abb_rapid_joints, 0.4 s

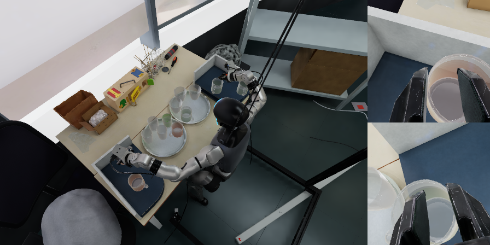R joints -3 -77 -39 1 75 67 4, 297 -372 176, 79 -8 -60, -12 -99 -3, 19. L joints -51 79 -16 35 -68 50 -6, 379 407 171, 82 19 -55, 24 -97 3, 24. Camera -148 498 1164, 34 -39 -85, -76 -65 0
T_ROB_R: MoveAbsJ [-2.6,-76.9,-38.8,1.2,74.5,67.5,3.7], vmax, fine, tool0;
T_ROB_R: g_MoveTo 19.5;
T_ROB_L: MoveAbsJ [-51.4,79.1,-15.7,34.5,-68.2,49.8,-6.0], vmax, fine, tool0;
T_ROB_L: g_MoveTo 24.1;

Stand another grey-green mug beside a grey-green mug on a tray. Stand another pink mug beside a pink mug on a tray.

T_ROB_R: MoveAbsJ [-1.8,-76.8,-39.3,2.0,73.5,66.9,4.0], vmax, fine, tool0;
T_ROB_R: g_MoveTo 20.3;
T_ROB_L: MoveAbsJ [-51.6,79.5,-16.0,35.9,-67.2,49.0,-7.1], vmax, fine, tool0;
T_ROB_L: g_MoveTo 24.5;
